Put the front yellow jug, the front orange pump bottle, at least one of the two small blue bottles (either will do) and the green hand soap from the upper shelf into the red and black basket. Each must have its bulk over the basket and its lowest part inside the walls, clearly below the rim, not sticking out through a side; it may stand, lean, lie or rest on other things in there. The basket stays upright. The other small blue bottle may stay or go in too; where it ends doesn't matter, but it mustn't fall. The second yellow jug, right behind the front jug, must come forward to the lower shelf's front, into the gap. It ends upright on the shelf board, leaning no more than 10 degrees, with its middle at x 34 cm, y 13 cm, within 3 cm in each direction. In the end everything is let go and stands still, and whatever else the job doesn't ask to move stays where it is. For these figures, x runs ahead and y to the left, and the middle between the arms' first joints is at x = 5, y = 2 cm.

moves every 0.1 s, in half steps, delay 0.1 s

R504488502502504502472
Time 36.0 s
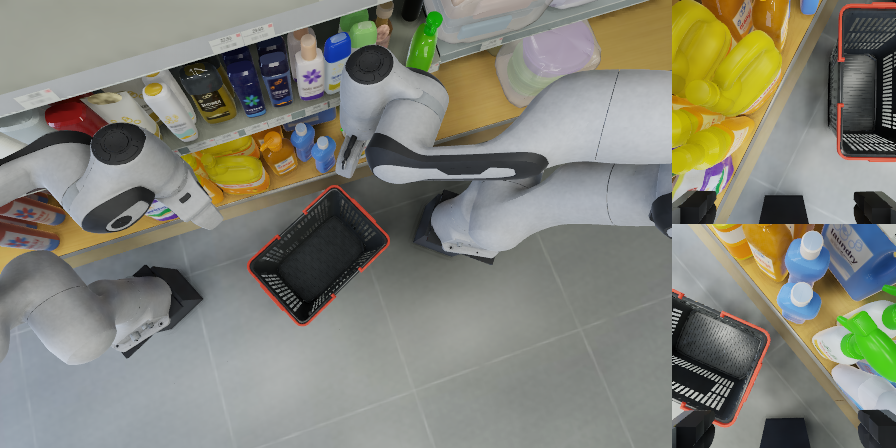C579 R513692334501600500537500593079e620605291 L423692302500600499570500429078e341605222

R508478503506508504472
R521446510513516509488
R531428512517522513509
R543410519523530518500
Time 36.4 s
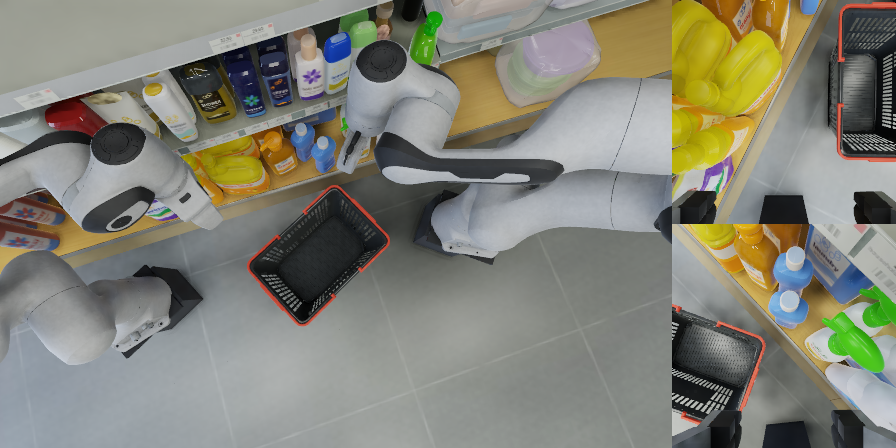C579 R515684335496600506545497589050e626609286 L423692302500600499570500429078e341605222

R548408524527536520500
R548416532529536520500
R548426534527536520500
R547440540525536520500
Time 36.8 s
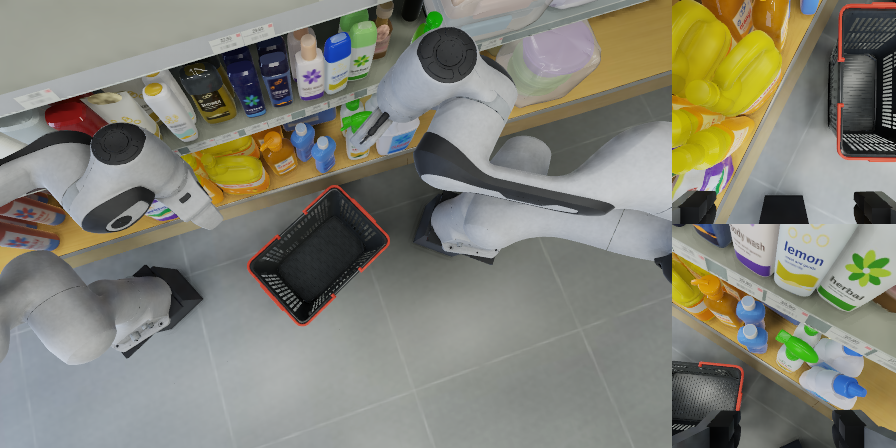C579 R524665341484595527567490573050e639623272 L423692302500600499570500429078e341605222

R547446542527536520500
R547456545528536522500
R547462549528536522500
R546468551526536522500
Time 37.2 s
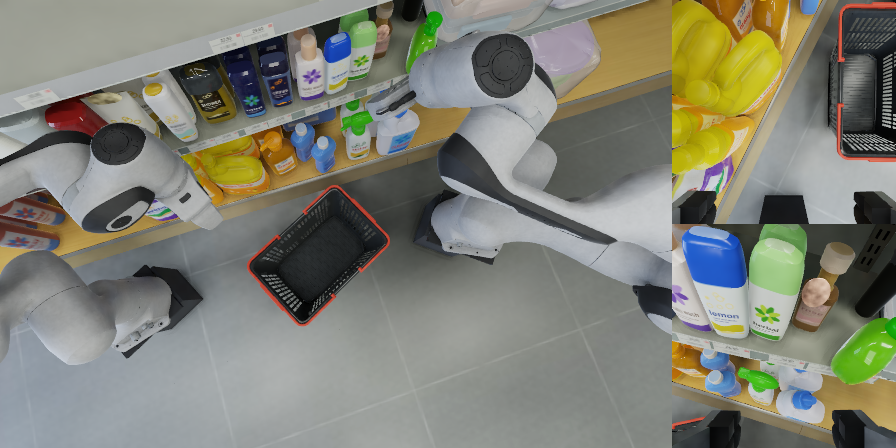C579 R534653350480585549586491550050e640635257 L423692302500600499570500429078e341605222

R546470553527536520500
R544472551527534520500
R545472549527534520500
R533480537519524513500
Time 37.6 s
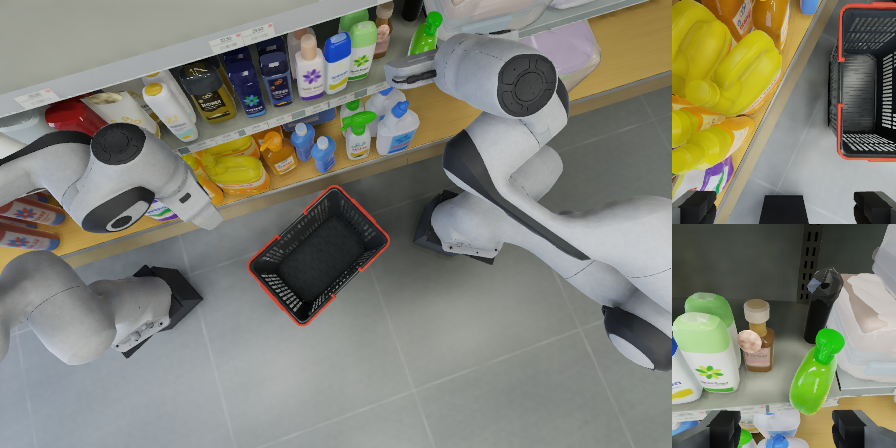C579 R544647361483570569597499525050e634644245 L423692302500600499570500429078e341605222

R520488524512516507500
R505496508504506504500
Re508498507
Re509498509
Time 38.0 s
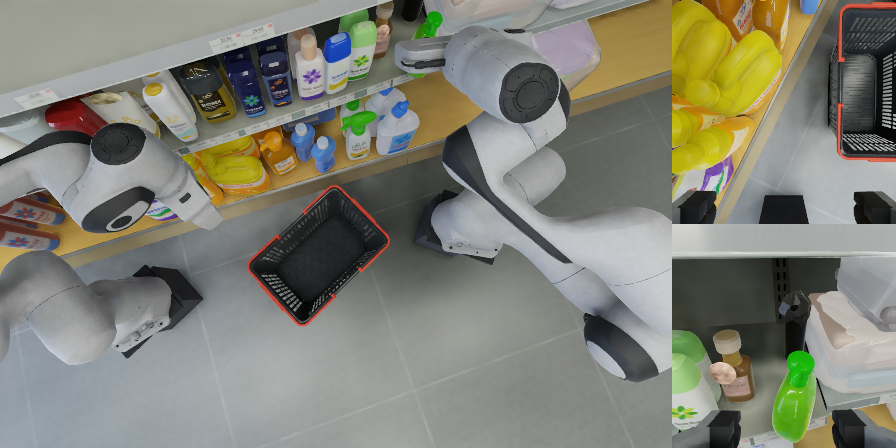C579 R548644365487564576599502515050e629646240 L423692302500600499570500429078e341605222

hold
hold
hold
hold
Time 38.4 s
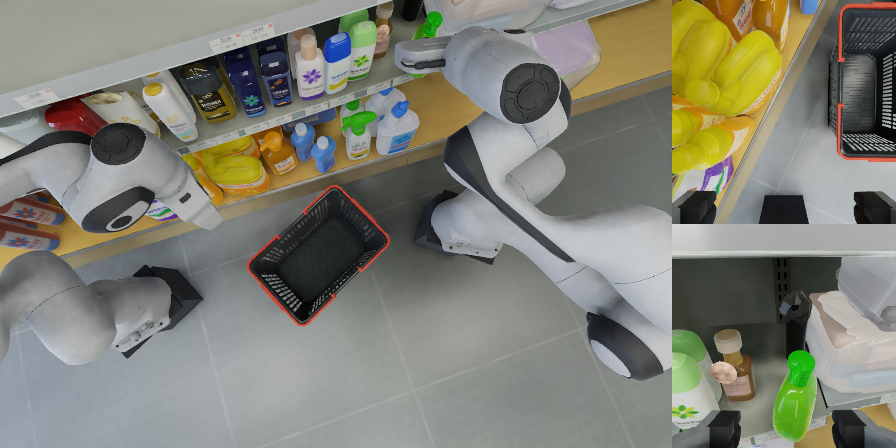C579 R548644365487564576599502515050e630646241 L423692302500600499570500429078e341605222

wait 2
R501504512
R502508524498500500500
R506520557494502502500
R510528579492502503500
R508526577494502502500
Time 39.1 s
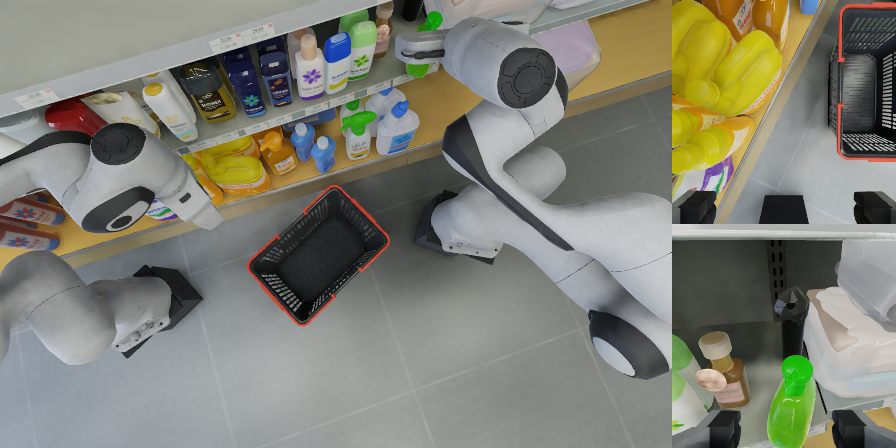C579 R549648372487567574599503514050e627640242 L423692302500600499570500429078e341605222

R504522558
R498520534500500500500
R498522530
R496520526
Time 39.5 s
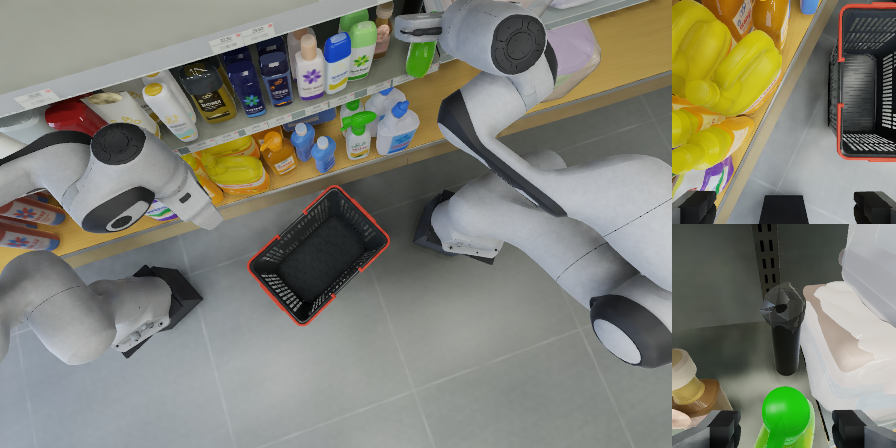C579 R549653383488568572599504513050e619627248 L423692302500600499570500429078e341605222

R496518522
R499510512500500502493
R500502504500500502493e506496506
R500496500500500500486
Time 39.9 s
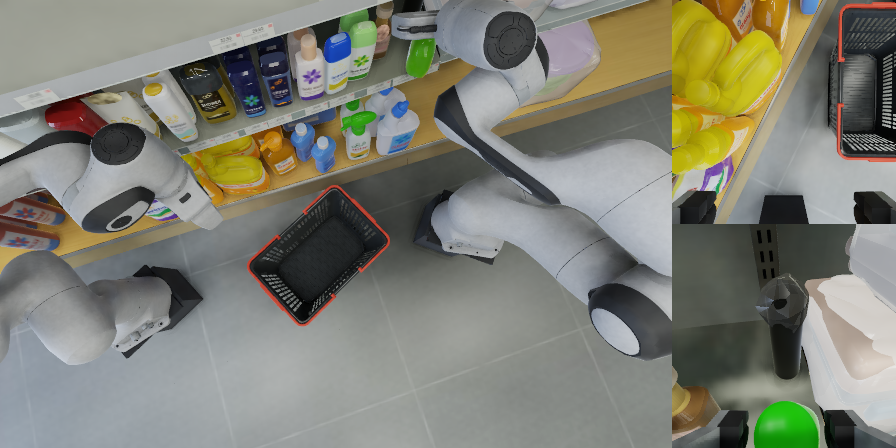C579 R549656387487568572599505513041e616623251 L423692302500600499570500429078e341605222

R500498498500500500486
R500498498500500500486
R500498500502500500486
R500498500502500500493
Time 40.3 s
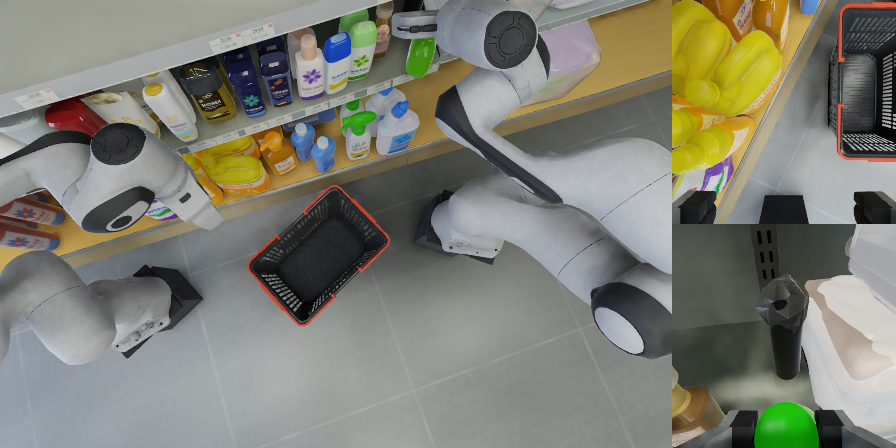C579 R549656387488569572599505513031e617623251 L423692302500600499570500429078e341605222

R500498500500500500493
R500494500500500500493
R500490500
R500484500
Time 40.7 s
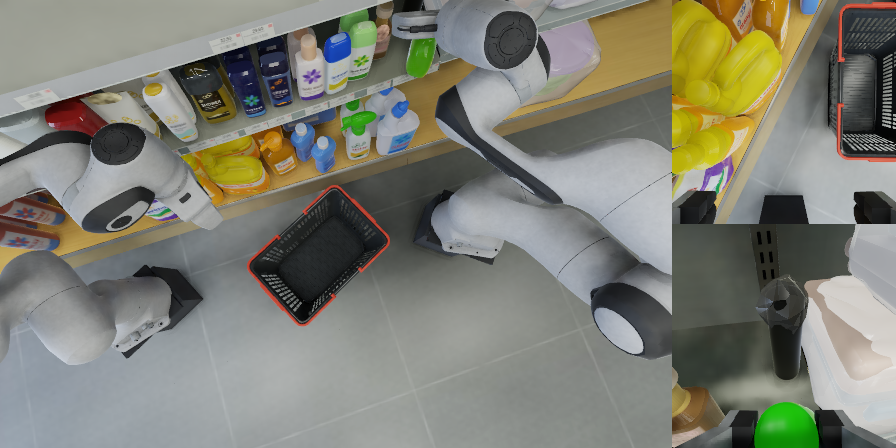C579 R549656387488568572599505513031e617623251 L423692302500600499570500429078e341605222

R500484500
R500488500
R500494500
hold
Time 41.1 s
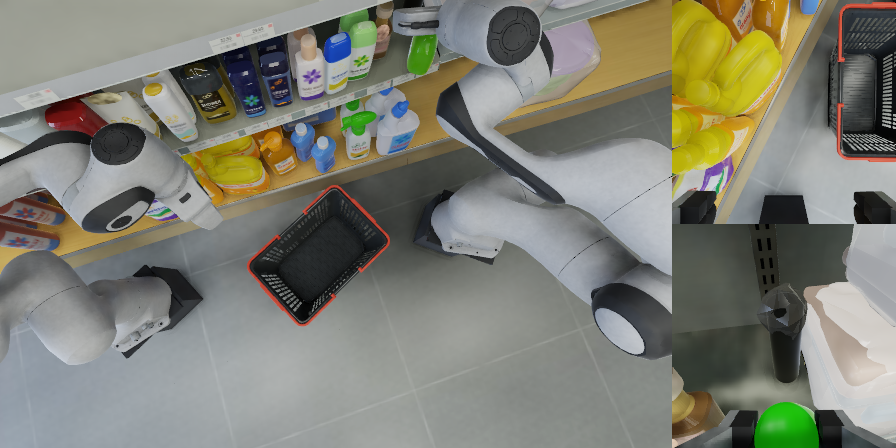C579 R549654387488568572599504513031e617624251 L423692302500600499570500429078e341605222

hold
R497496486496500500490
R494494473492500499490
R490490443482500497490
R486488423476500496490
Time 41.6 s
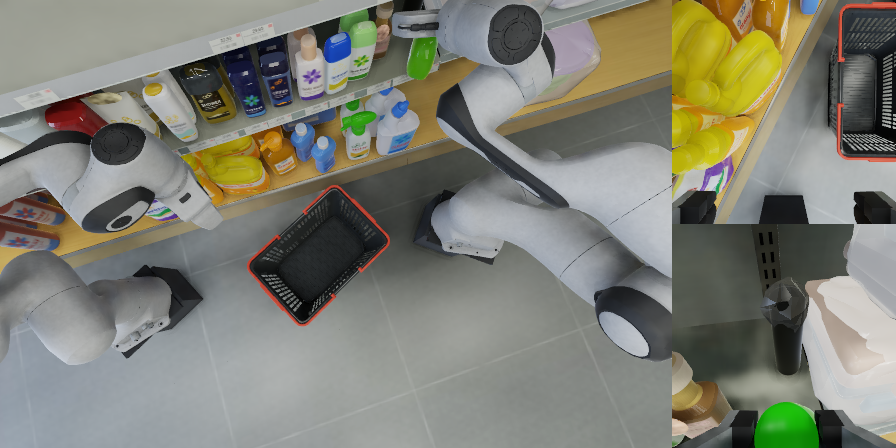C579 R548653383488572569599505512031e620626250 L423692302500600499570500429078e341605222

R483488407470500494490
R481488406472500494490
R464508411472500494490
R446524414476500496490
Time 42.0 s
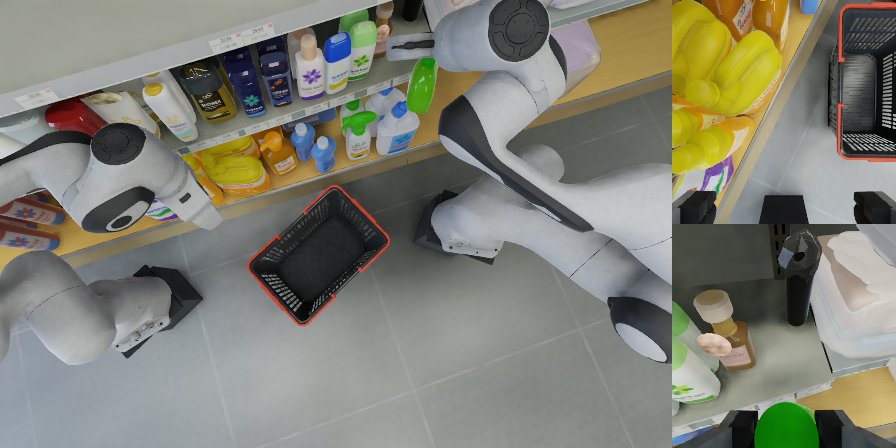C579 R545652364491584553599503512031e629631251 L423692302500600499570500429078e341605222

R428548415478500494490
R422554416478500494490
R418558416480500497490
R420556416484500497490
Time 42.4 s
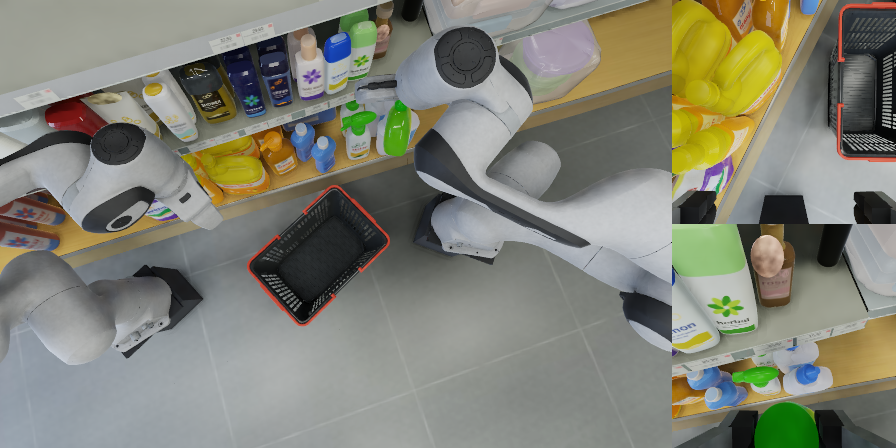C579 R530662346493592538599502513031e631628256 L423692302500600499570500429078e341605222

R424564418494500498490
R424570420
R427578425510498501490
R431580425516496501490
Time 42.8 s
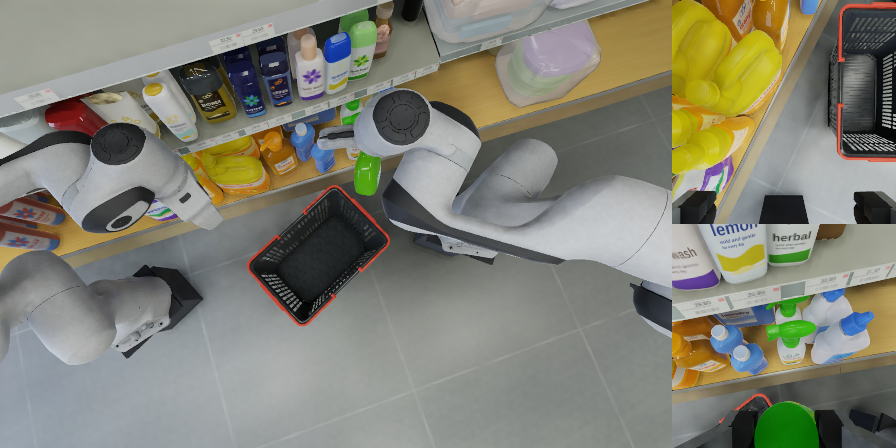C579 R515675328494594535599501514031e627621261 L423692302500600499570500429078e341605222

R435582427522496502490
R435584427522498502490
R433584429522498502490
R431582429522496502490
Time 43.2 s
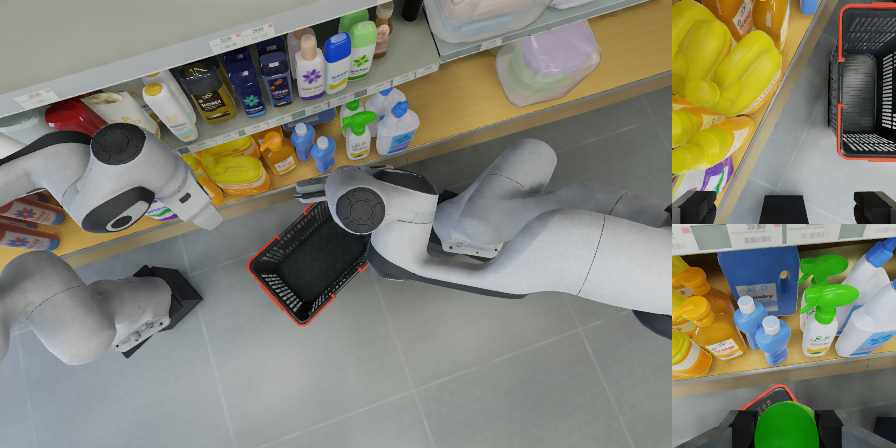C579 R502692312492588548598500518031e618617260 L423692302500600499570500429078e341605222

R429582429522496504490
R431582429524498504490
R436590437522498502490
R442596444518498501490
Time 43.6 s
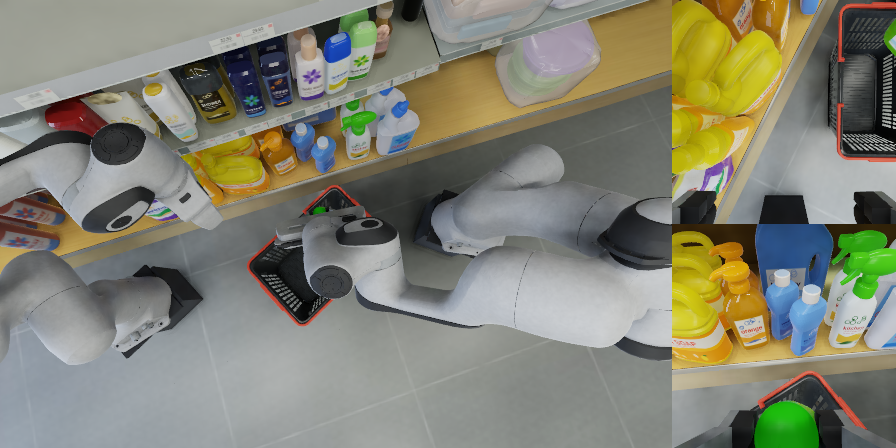C579 R488710296489579561598498521031e600616254 L423692302500600499570500429078e341605222

R462606465510498501490
R479610482506500500490
R492612497e442564444
R494612498e446574442
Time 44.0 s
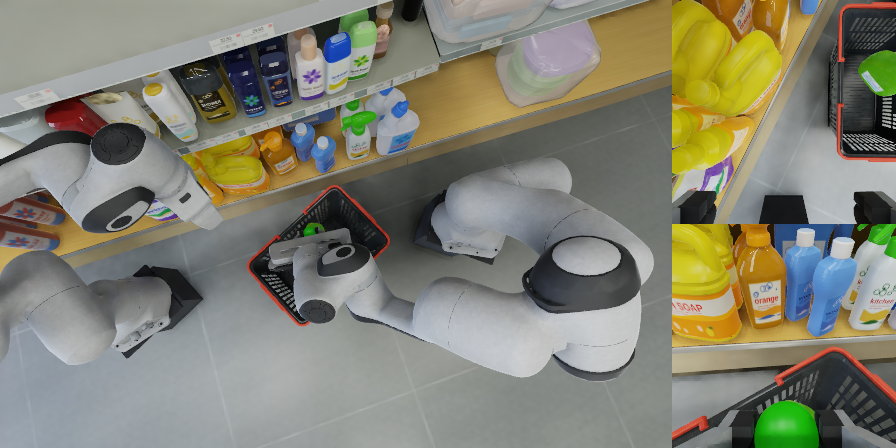C579 R482731290488574566598497521031e583624244 L423692302500600499570500429078e341605222

R496614500
R496614498
R494604500
R494596502e460578469
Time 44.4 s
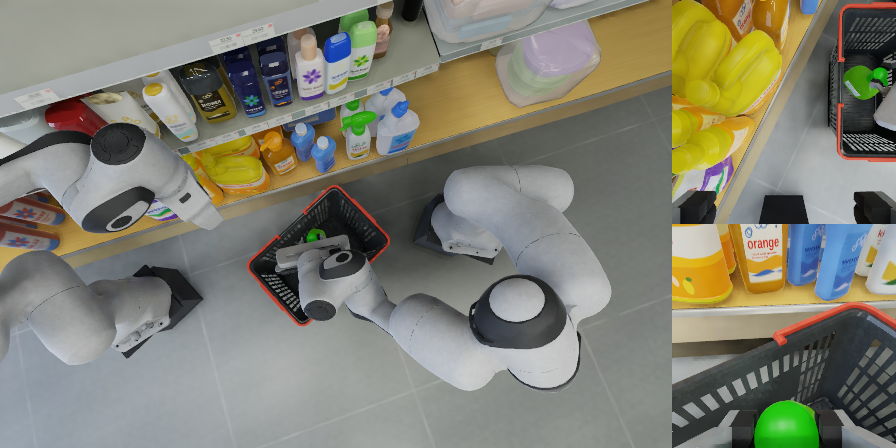C579 R482755290488574567598497521031e572639235 L423692302500600499570500429078e341605222

R498570498e482568471
R500550496
R500528496
R496520502
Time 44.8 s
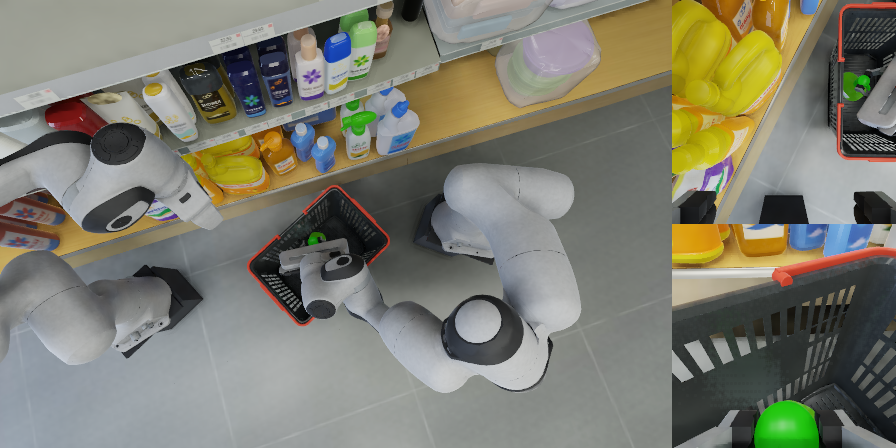C579 R482769289488573567598497522031e567652230 L423692302500600499570500429078e341605222

R496512504500500502515
R498506500500498502515e507516492
R502500498500500500513
hold
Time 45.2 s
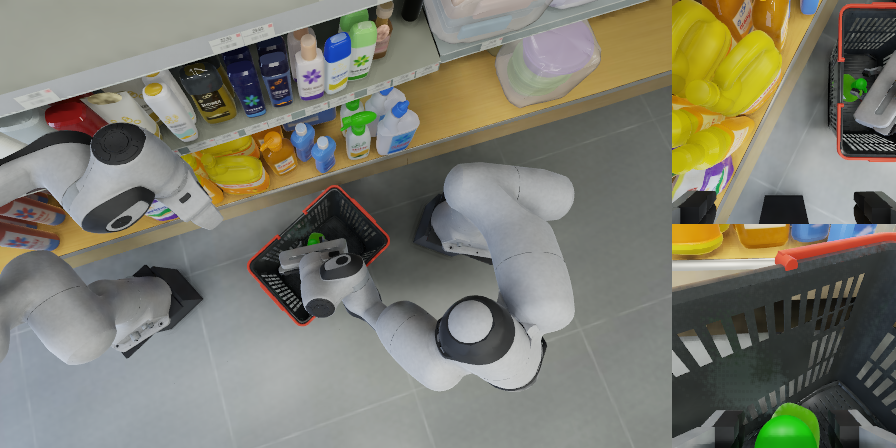C579 R481771290487574566598497522046e565653230 L423692302500600499570500429078e341605222

hold
hold
hold
hold
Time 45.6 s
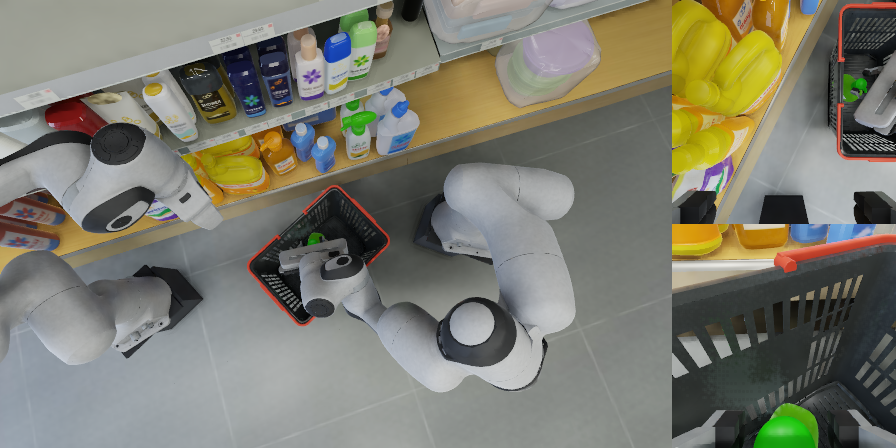C579 R482771290488574566598497521045e566654229 L423692302500600499570500429078e341605222

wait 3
R500488500 L510502501506494498500
R500476500 L518504503512488495500
R500444500 L536510505525478490500
R502424500 L544512505531468488500
R504408502 L548514505535466486500
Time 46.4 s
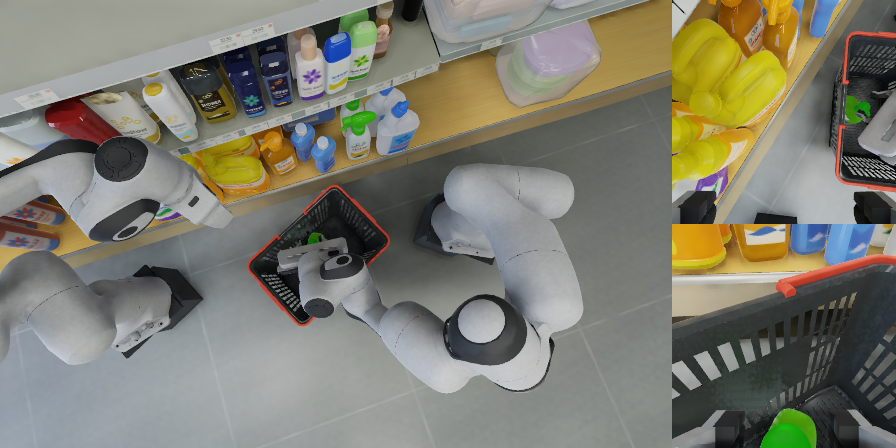C579 R481764290488574566598497521045e569649230 L428692303505599511579503438078e342605220

R504404504 L548512505535466488500
R527404490502490500500e587452512 L549514512535466486500
R554406474504482498500e621452515 L553516512535466488500
R594438449506474496500 L559516516533466488500
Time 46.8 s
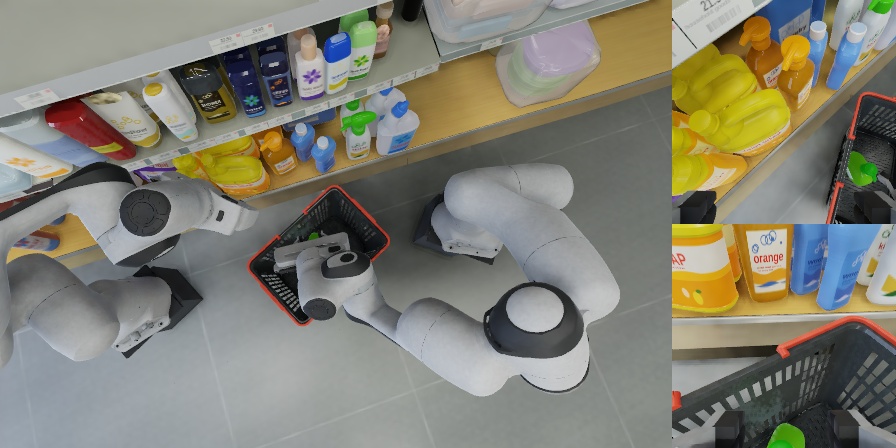C579 R483745289485574566597496526045e582638234 L438695305508592537592507462078e351605215

R611468440508470497500 L563516519533464488500
R609484438508466497500 L571516521531466488500
R606482442508466497500 L573520523529466490500
R607482438506466496500 L574520529523470492476
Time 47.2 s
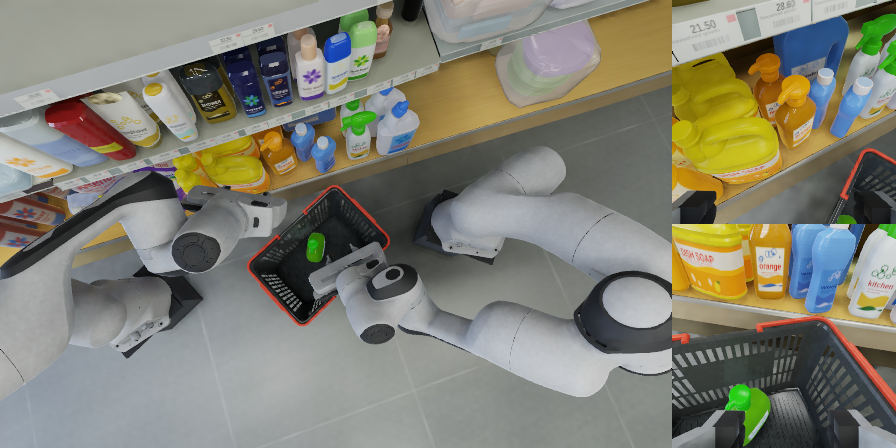C579 R505738276472571565588491547045e612632242 L451698308504581559599504488078e370606212

R609482438506466496500 L578520534519472493476
R607482440508466497500 L578522536512476497490
R607482440508466497500 L578524536506480498510
R607482438506466496500 L575524538500484498500
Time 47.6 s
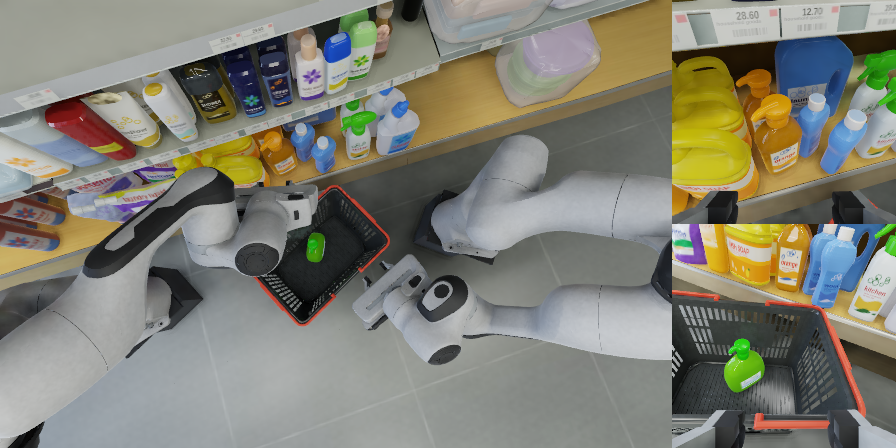C579 R528736263458568560572485568045e637629262 L466702314495573568600500507054e390609215

R607482438506466494500 L571524541498488500500
R607482440506468494500e551500620 L571524541496488500500
R605482437506468494500e536504609 L573526539496486500500
R605482435506468494500 L573526541496488502500
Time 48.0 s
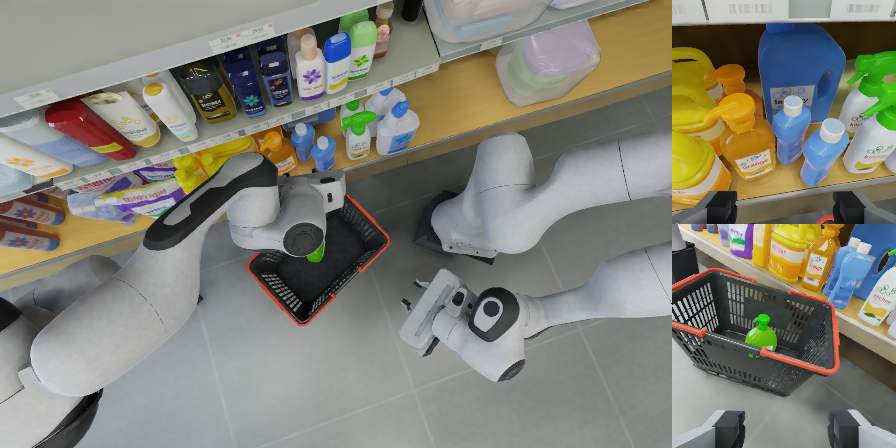C579 R550733249446567551551478583045e649627286 L480706323489574566599499517054e405613225

R607484436506468494500 L571526543496488502500
R605484437506468494500 L554520554494490500500
R603484437508468495500 L539512565496492500500
R590486444506472496500 L514506555
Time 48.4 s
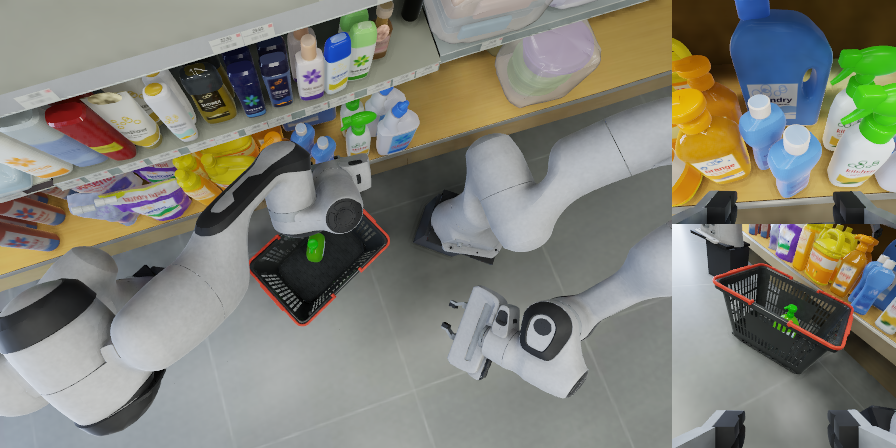C579 R572730236437567539528472592045e652627302 L493711333484576563597500525054e419622231

R578488451506478496500 L501504536
R548494469504486498500 L497502508
R532496480502492498500
R513498493
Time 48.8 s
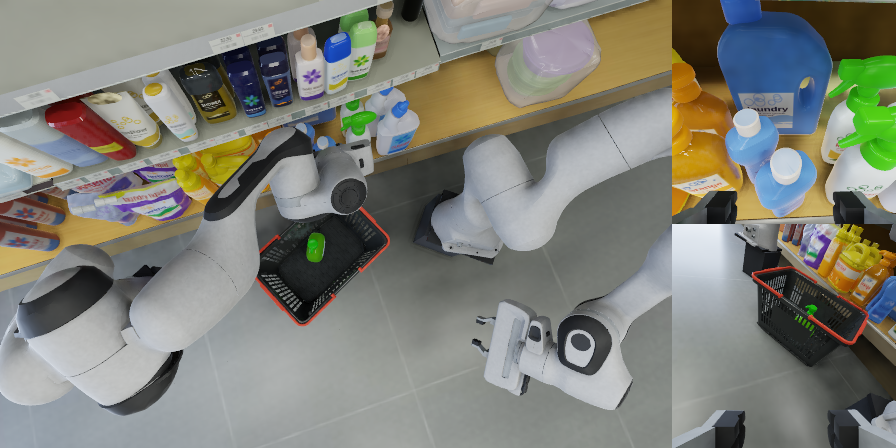C579 R586728227433566532514469594045e651627306 L493711340483576563597500526054e423625235

R506498498
hold
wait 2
L500506506
L497512512
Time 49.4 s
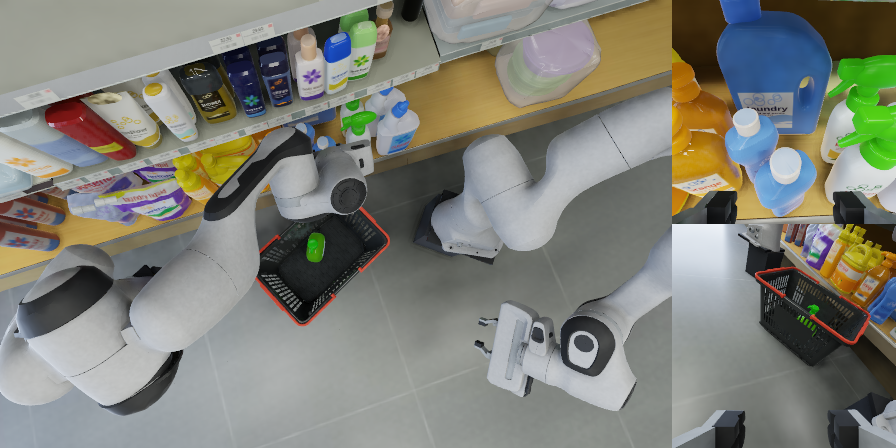C579 R587727227432567531513468594045e651627307 L493711340483576562597500526054e423625235

L494528528
L493536536
L496534534
L498526524
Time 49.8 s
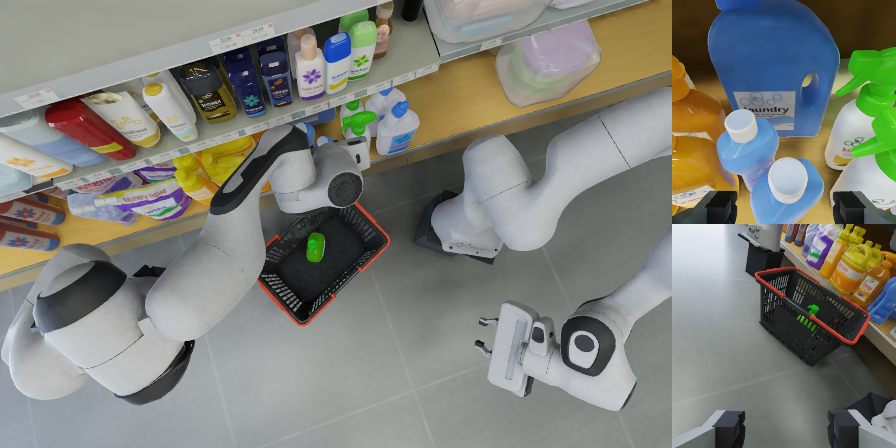C579 R587727227432567531513468594045e651626307 L491717345483576563597500526054e426628237

L499520518
L497522520
L497522520
L499518516
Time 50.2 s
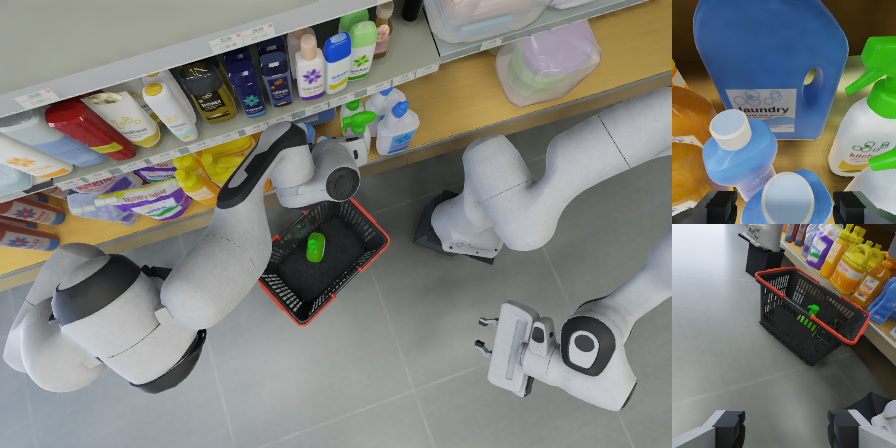C579 R588727227432567531513468594045e651626307 L490722349483576562597500526054e429631239

L502508506500500500493
L502502502500500500493
L502498500500500500486
L500498500500500500486
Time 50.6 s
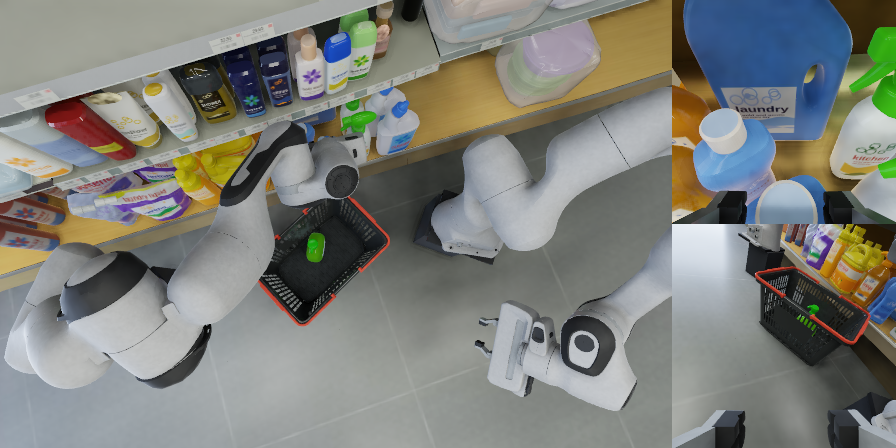C579 R588727227432567531513468594045e651626307 L490724350483576563597500526042e430632240

L500498500500500500486
L500500500500500500486
L500500500500500500493
L500498500500500500486
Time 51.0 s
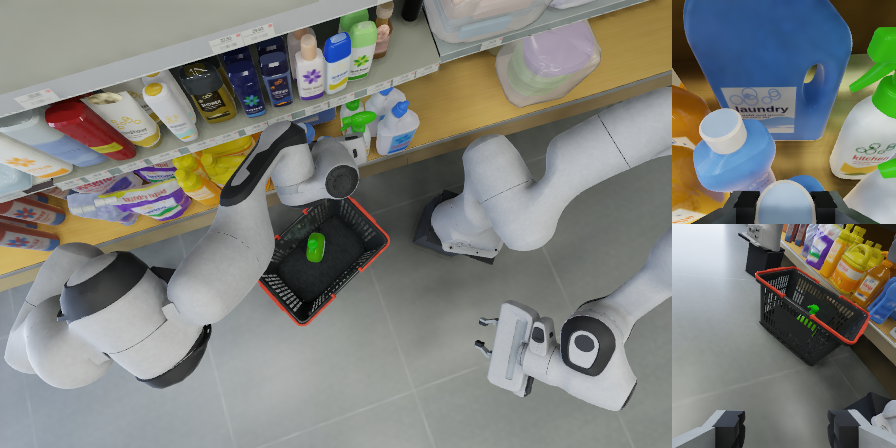C579 R588727227432567531513468594045e651626307 L490724350483576563597500526028e430632240

L500498500500500500493
L500500500500500500493
L500494500500500500493
L500488500
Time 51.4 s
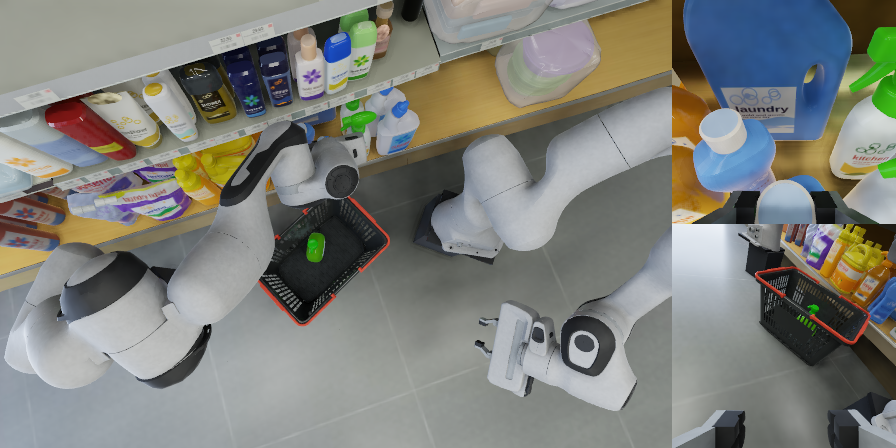C579 R588727227432567531513468594045e651626307 L490724350483576563597500526028e430632240

L500484500
L500484500
L500490500
L500496500
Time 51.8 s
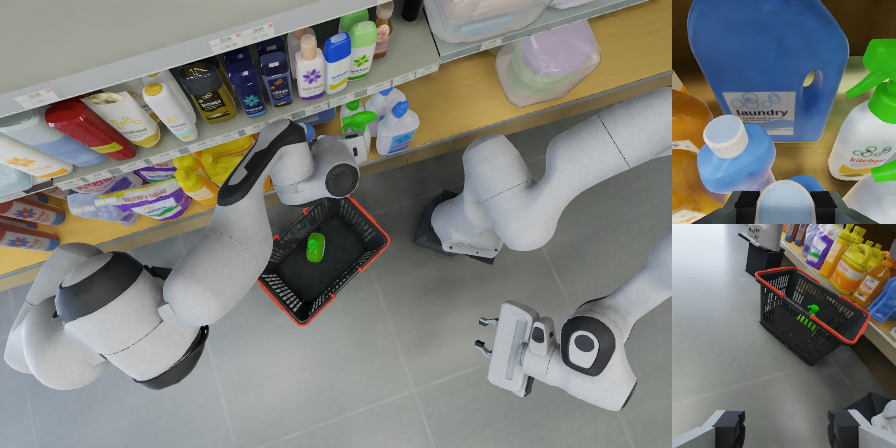C579 R588727227432567531513468594045e651626307 L491722350483576562597500526028e429631240

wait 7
L503492490
L506486478
L512472451
L515464433
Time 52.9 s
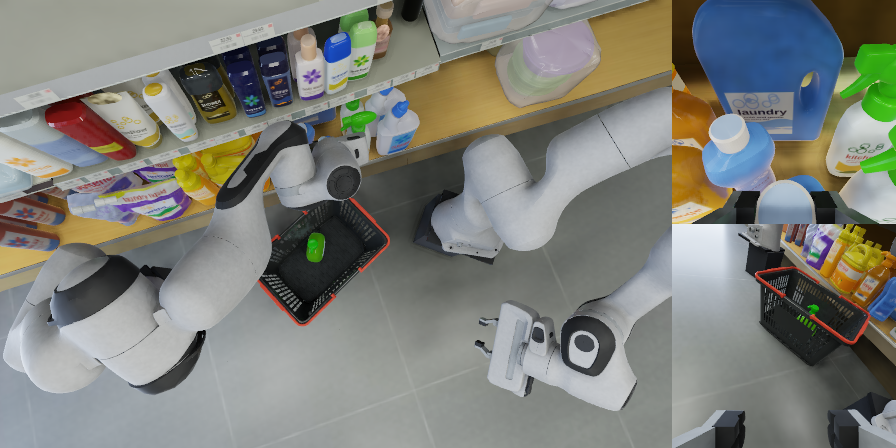C579 R588727227432567531513468594045e651626307 L492719347483576562597500526028e428630238

L518460419500502500490
L516462419500506500490
L511476407500520500490
L506484394500532502490
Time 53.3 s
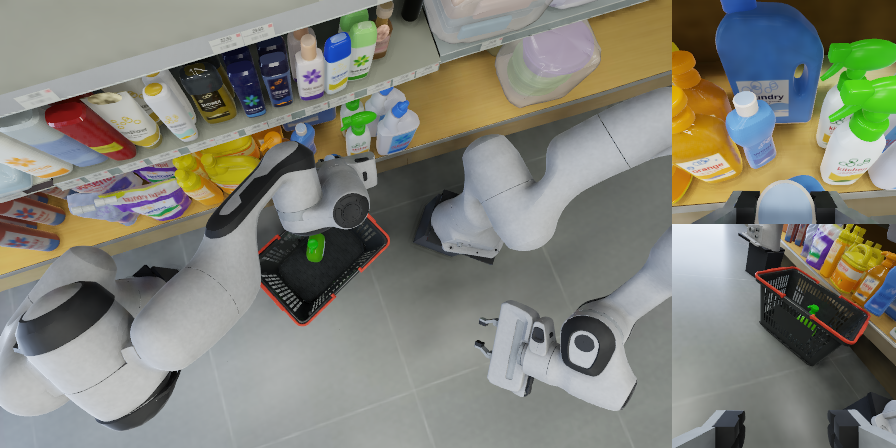C579 R588727227432567531513468594045e651626307 L496711331486577563598500521028e421625228

L502508384500538502490
L502524388502540502490
L503564430502526500490
L498594466500512498490
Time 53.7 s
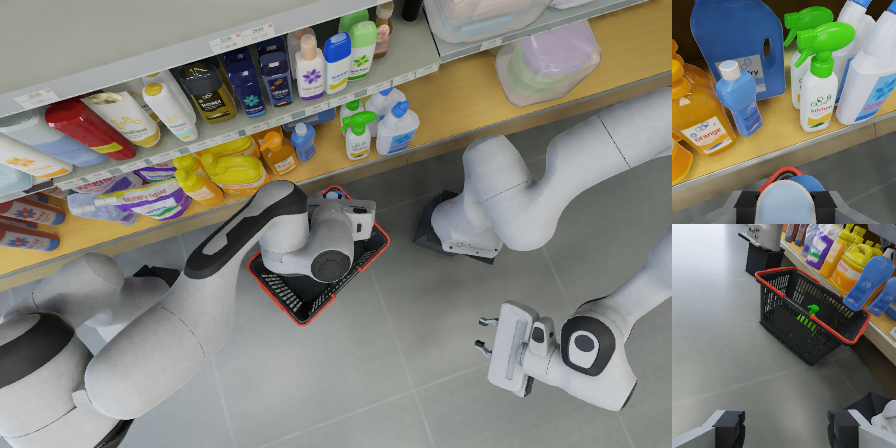C579 R588727227432567531513468594045e651626307 L498714307501577564600502495028e413620219

L502612502
L506614504
L506610500
L506610498
